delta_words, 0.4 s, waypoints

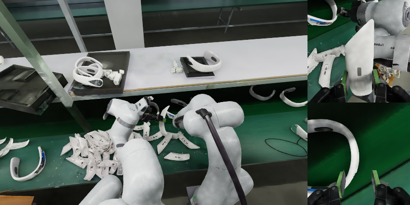R 272 1003 713, 11 87 48, 91 11 -40, 52. L 27 752 491, 75 64 17, 64 -64 -42, 46. Camera 1073, -2 76 64, 100 3 0

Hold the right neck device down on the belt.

R left 1 down 2 away 24 tipaway 4 ccw 6 tipright 5 open 1 L left 12 away 2 tipnear 2 ccw 1 tipleft 3 close 40
